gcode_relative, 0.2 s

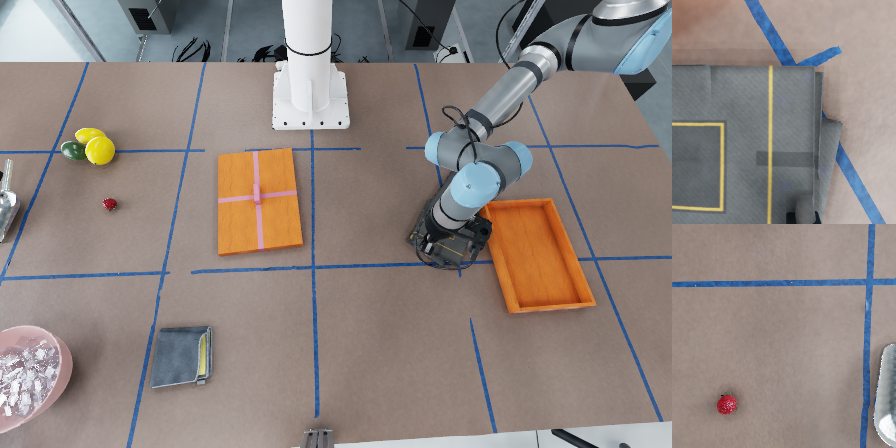R 438 -711 219, -5 12 -99, -2 -99 -12, 88. L 551 299 36, 0 -1 -100, 86 -51 1, 12. Camera 848 4 825, -42 6 -91, 5 100 4

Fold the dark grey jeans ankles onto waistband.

T2 G91 G1 X-0.2 Y0.2 Z3.7 A-0.5 B-0.4 C0.3 S0.0
